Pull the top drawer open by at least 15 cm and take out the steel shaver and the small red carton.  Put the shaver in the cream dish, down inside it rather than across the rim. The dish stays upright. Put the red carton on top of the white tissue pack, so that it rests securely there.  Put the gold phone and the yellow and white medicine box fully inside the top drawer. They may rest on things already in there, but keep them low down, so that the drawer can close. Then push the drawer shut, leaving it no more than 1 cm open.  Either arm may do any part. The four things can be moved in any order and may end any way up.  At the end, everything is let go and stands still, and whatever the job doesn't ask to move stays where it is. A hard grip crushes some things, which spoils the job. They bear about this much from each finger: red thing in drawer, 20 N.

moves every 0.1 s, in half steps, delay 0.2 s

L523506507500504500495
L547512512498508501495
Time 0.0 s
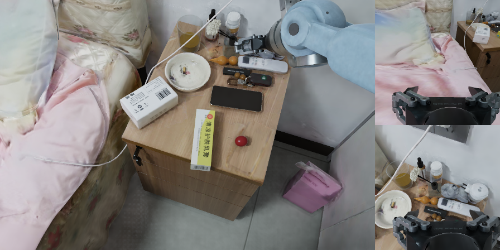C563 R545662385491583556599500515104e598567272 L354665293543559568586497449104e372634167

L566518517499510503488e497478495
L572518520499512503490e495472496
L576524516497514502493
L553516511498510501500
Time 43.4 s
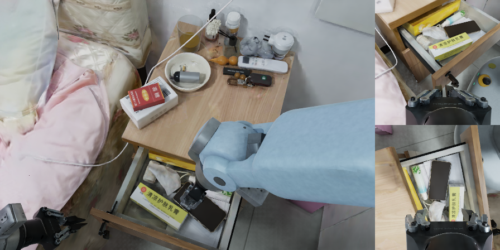C563 R506686301484598512445501417075e572544268 L440706284548583529551500414006e368566233

Re486492496 L509528499
Re486492496 L505522501
L503514501
L504510502
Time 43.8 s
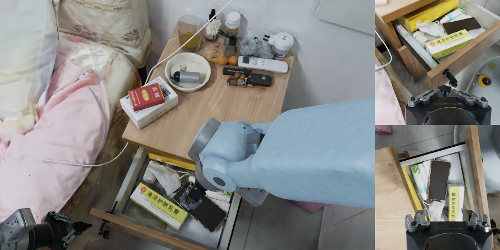C563 R506686301484598512445501417075e571543267 L442712284549583528552499414000e364573235

L505510504
L505512504
L505512504
L505510504
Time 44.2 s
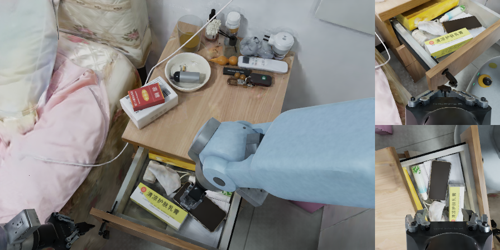C563 R506686301484598512445501417075e571543267 L443714284549583528552499414000e362577235

L505508504
L502506503e493516492
Le495510491
hold
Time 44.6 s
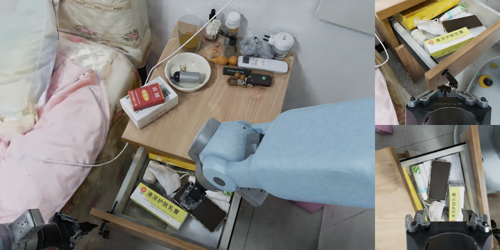C563 R506686301484598512445501417075e570543267 L444716285548583528552499414000e361580235

hold
hold
L503498517503500498500
L508500530505498497500
L515502549504496495500
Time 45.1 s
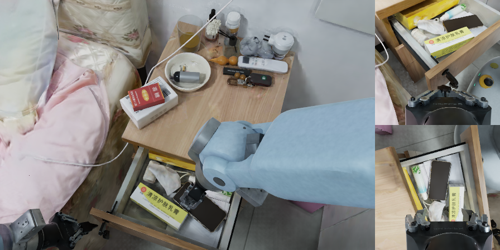C563 R506686301484598512445501417075e570543267 L445716286549582529552500414000e360583234

L522500561505494493500
L516494560508494493500
L516494563508494493500
L519500565508494493500
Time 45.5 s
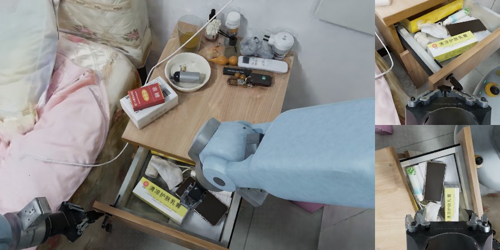C563 R506686301484598512445501417075e570543267 L448716295551579533554500416000e358591234

L523498579509492492500e507526547
L514498556506494494500e508514537
L514498556508496493500
L518502563508494493500
